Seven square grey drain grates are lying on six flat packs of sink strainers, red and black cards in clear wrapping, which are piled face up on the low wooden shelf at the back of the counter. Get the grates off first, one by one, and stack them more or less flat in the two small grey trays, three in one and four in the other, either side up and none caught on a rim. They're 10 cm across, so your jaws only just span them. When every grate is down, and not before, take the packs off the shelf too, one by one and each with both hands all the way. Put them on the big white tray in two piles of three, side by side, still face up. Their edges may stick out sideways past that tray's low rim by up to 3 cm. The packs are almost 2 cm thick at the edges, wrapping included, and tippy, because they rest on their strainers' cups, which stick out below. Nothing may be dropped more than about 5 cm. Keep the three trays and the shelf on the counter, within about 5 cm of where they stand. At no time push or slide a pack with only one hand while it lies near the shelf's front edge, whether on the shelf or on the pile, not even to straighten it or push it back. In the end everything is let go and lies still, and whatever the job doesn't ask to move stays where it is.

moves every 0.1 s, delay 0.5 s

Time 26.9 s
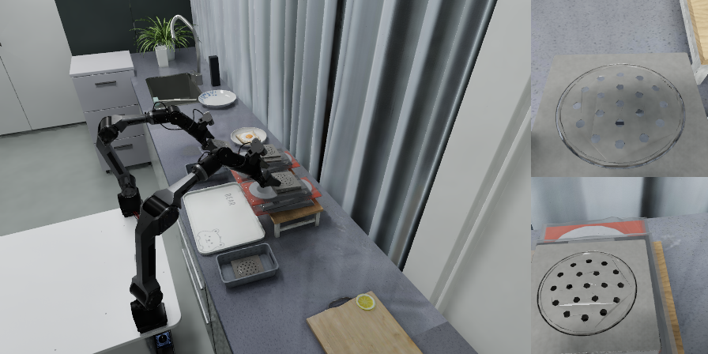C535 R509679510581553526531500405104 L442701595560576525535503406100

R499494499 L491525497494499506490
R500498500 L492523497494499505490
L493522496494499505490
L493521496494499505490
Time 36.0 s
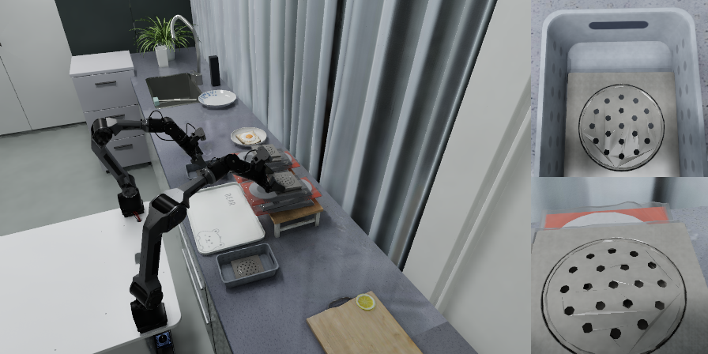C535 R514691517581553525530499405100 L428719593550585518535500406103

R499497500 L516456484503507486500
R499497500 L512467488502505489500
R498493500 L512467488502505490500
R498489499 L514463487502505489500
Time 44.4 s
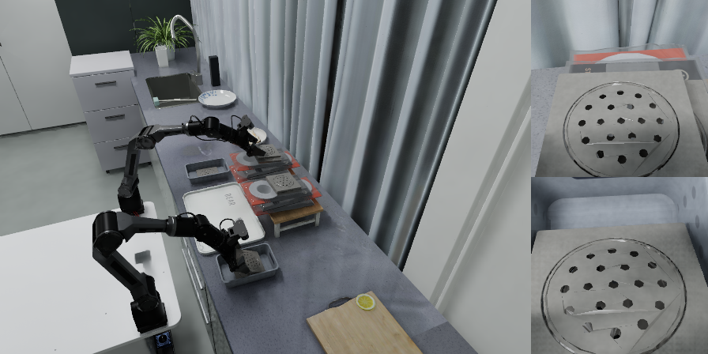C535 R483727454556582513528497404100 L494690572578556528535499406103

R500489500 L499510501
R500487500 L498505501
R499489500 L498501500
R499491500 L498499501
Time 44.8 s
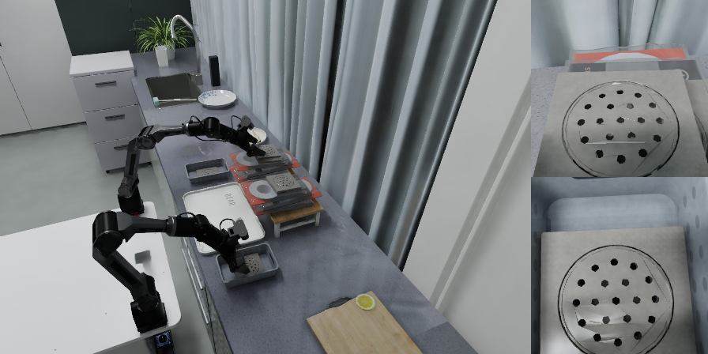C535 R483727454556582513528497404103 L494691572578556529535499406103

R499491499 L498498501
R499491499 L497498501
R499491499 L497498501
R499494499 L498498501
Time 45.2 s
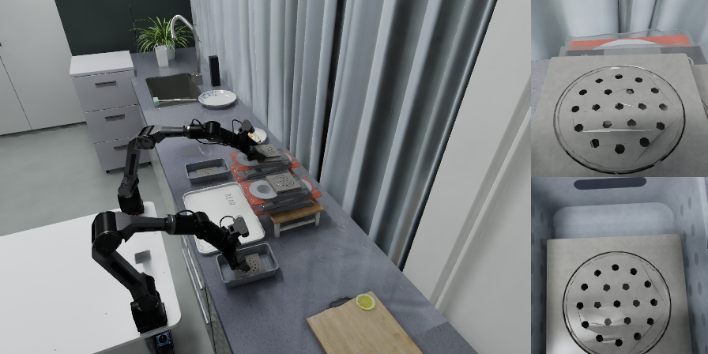C535 R484723454556582513528497404103 L495695572578556529535499406103

R499497499
hold
hold
hold
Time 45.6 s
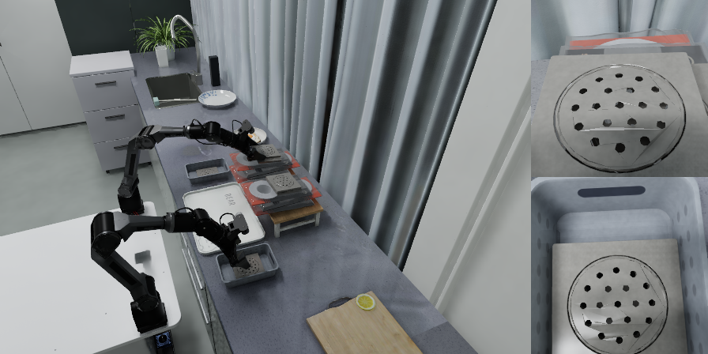C535 R484721454556582513528497404103 L494695572578556529535499406103

hold
hold
hold
hold
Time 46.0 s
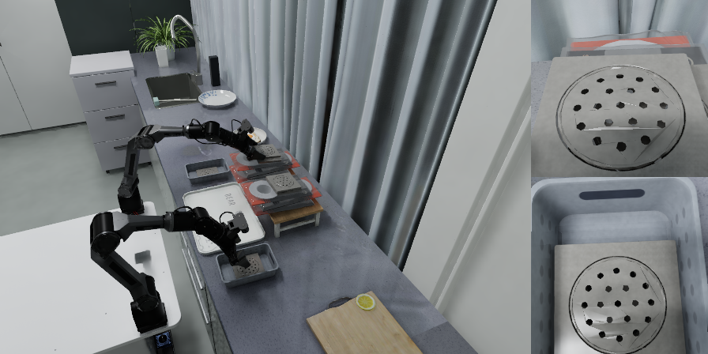C535 R484720454555582513528497404103 L494695572578556529535499406103

R502494503501499498500 L500500500500500501482
R504488506502498496500 L500500500500500501482
R507476513503496493500 L500500500500499500487
R508467518505494491500 L500500500500499500487
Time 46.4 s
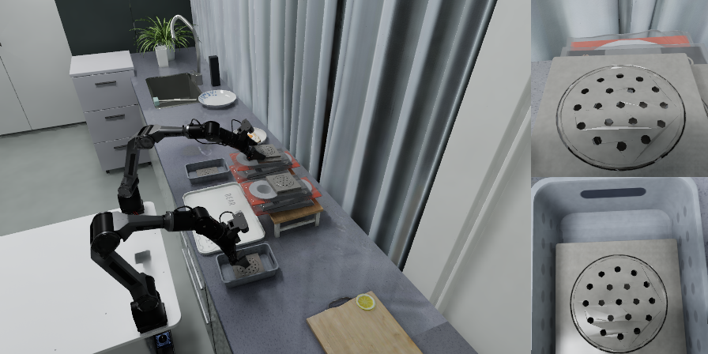C535 R483719454555582514528497404103 L494695572578556529535499406103

R508465520505493490500 L500501500500499500487
R506463521505492490500 L500500500
R504461522505492490500 L500499499
R504459523505491489500 L499498499
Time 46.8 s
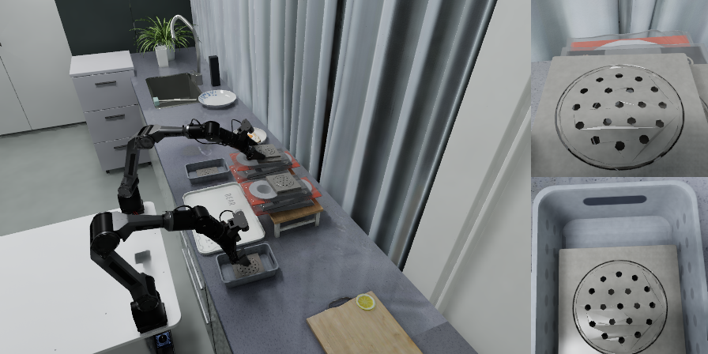C535 R484718455556582514529497404103 L494695572578556529535499406100

R502470517504494492500 L500498499
R502470517504494492500 L499494499
R502466519505494491500 L498490499
R502459522506493489500 L498487498
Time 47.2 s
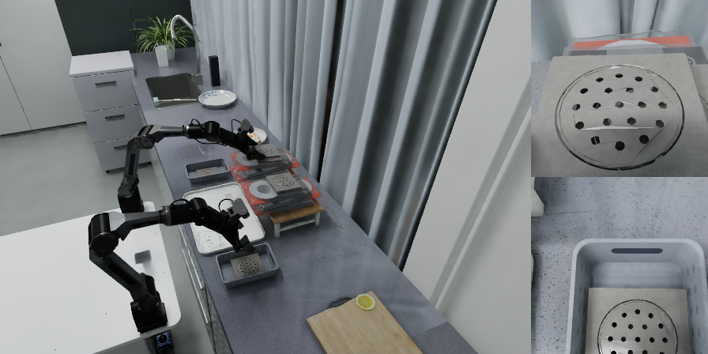C535 R487707460563575522534499406103 L494695573578556529535499406100

R508462527505495490500 L492485503500501500490
R515466531504497492500 L486485508499501501490
R518474530503499495500 L484486511
R522484531502502497500 L476488518499501501490
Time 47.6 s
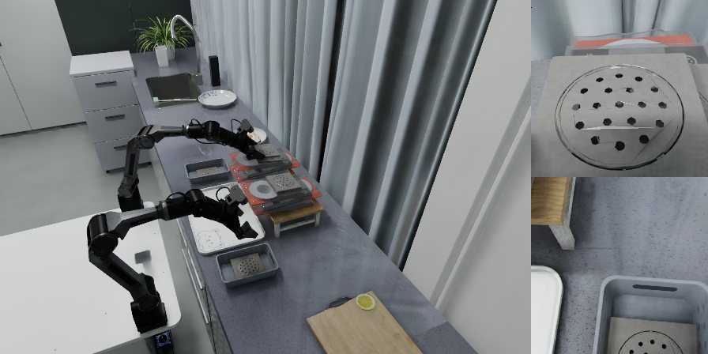C535 R488695466568567530541499409103 L493694573577556530536500407100

R525489534501504497500 L470493523499501502490
R527489537501505497500 L466496525499501503490
R519491527501503497500 L477496517
R517491527502503496500 L477498515499501501490
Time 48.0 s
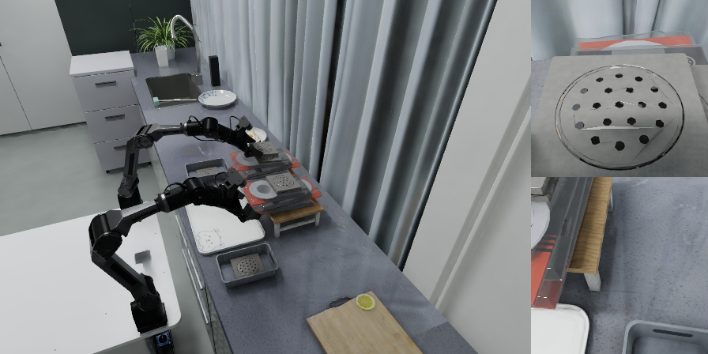C535 R491683474572559537546499411103 L491691573577557529536500407100

R517489531503504494500 L472501515
R520486537504505493500 L466502517499501502490
R513488528503504494500 L478500513
R511487526503504494500 L478503511498501500490
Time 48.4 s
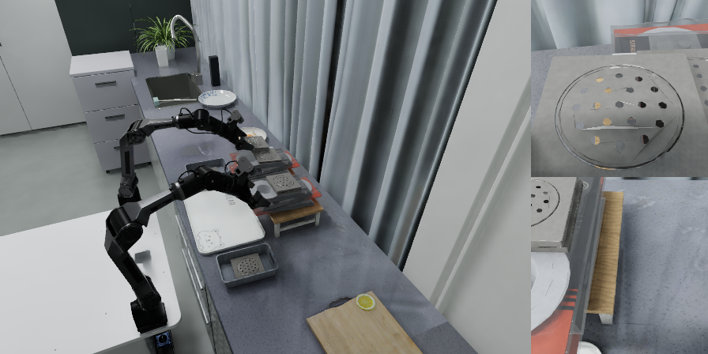C535 R498681483573559535544499410103 L482688580575560529536500407100

R510486527504504493500 L474510510498501501490
R510483531505504492500 L470513511497501502490
R506484524504503492500 L472520511497501504490
R503484515503502493500 L475527509496501505490
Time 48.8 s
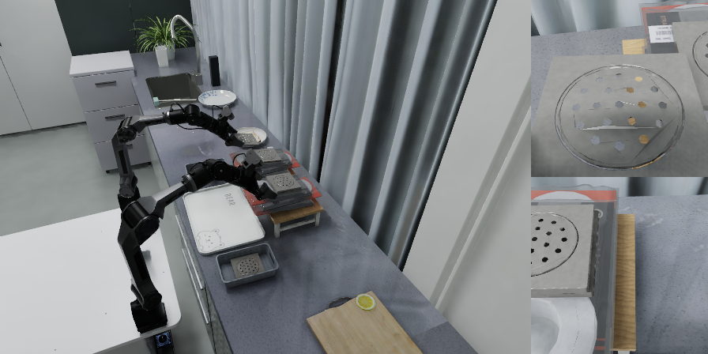C535 R505680495576557532539499408103 L470687587573562529536501407100

R501483508502501494500 L477533507496501507490
R500482503502501494500 L478537505495501508490
R499483500501500494500 L479539504495501508490
R498483499501500494500 L478541503494500509490
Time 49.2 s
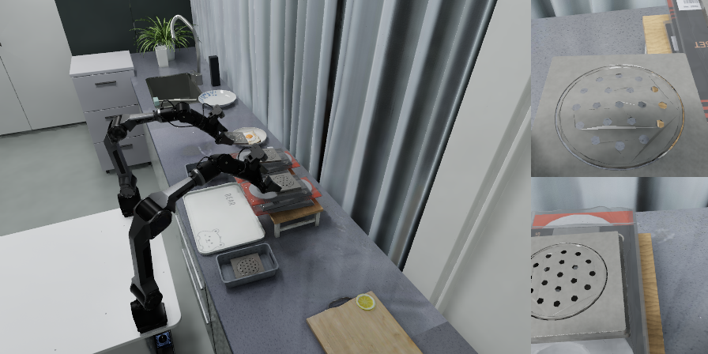C535 R509681505579554530535500406103 L459689591570565529536502407100

R498483498501500494500 L487532501494500506490
R497483498501500494500 L487530499494500506490
R497483498501500495500 L487530498493500506490
R497485498501500495500 L486531497493500506490
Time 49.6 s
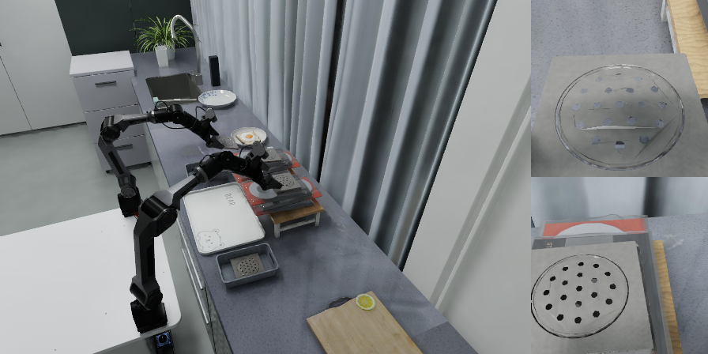C535 R510681509580553529533501406103 L448697594565571527535504406100

R498486499502499496500 L487530497493500506490
R498489499502499497500 L489528497493500506490
R499494500 L495522497494500504490
L496520496494499504490
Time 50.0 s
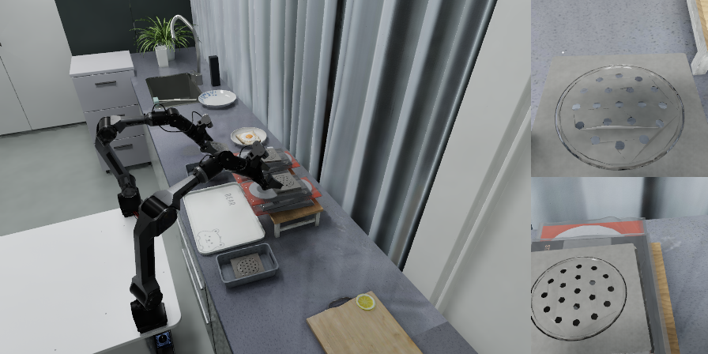C535 R510681509581552528533500406103 L440704595560576525535504406100

L497520495494499504490
R501502500 L496521495494499504490
R501502500 L496521496494499504490
R501502499 L496521496493499504490
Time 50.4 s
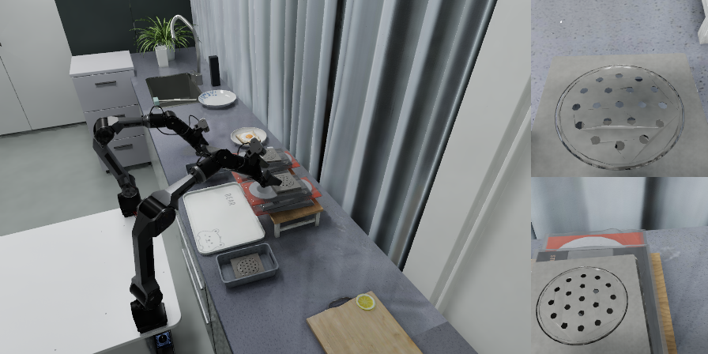C535 R509677508582549529533500406103 L435709595556579523534503406100

R500502499 L496520496493499504490
R500502499 L497520495493499504490
L499518495494500503490
L500516495494500503490
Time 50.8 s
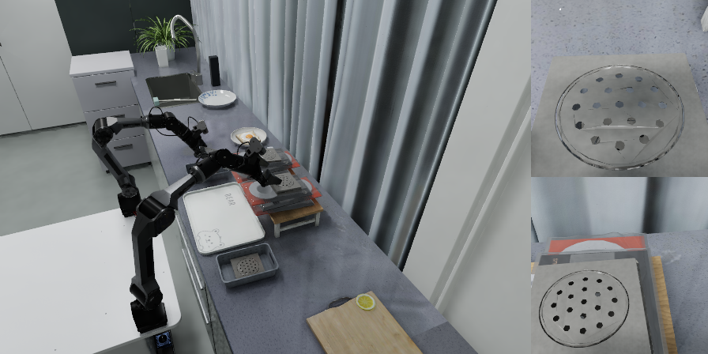C535 R509676509583548530534501406103 L433711595555581523534504406100

L501515496494499503490
L502514496494499503490
L502515495494499502490
L503514496494499502490
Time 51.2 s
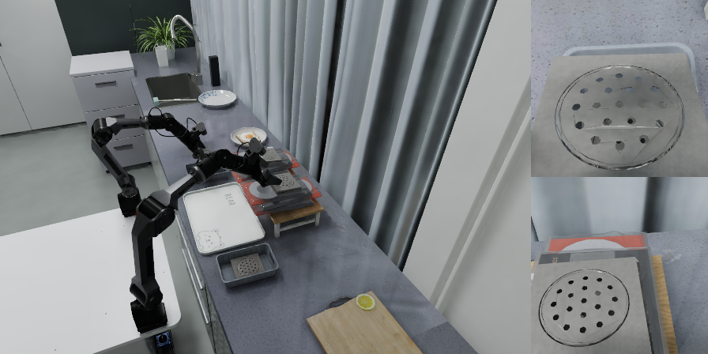C535 R509677509582548530534500406103 L431713595553582522534503406100

L502513497495499502490
L502510498497499502490
L501506499
L501503500
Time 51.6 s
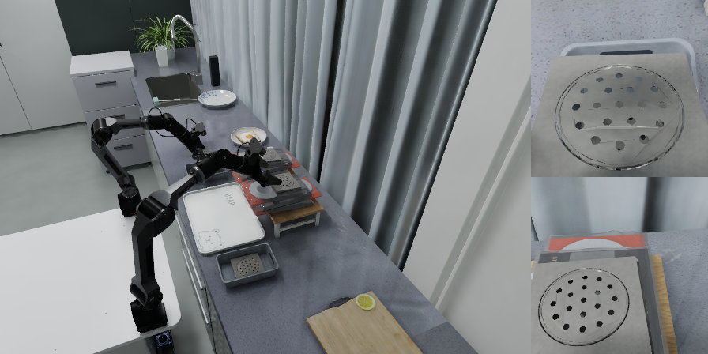C535 R509677509582548530534500406103 L431713595553582521533503406100

hold
hold
hold
hold
